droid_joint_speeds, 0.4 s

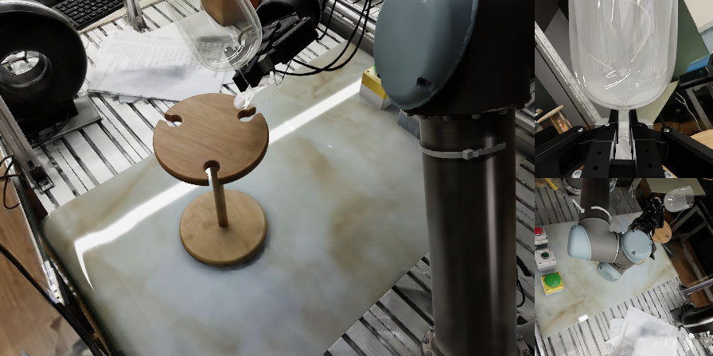R joints -23 -52 59 2 -55 -151, 453 142 360, -51 85 9, 71 48 -52, 12. Camera 130 396 709, 45 -40 -80, -65 -76 1

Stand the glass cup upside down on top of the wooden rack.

[-0.04, -0.02, 0.22, -0.33, 0.17, -0.53, 1.00]
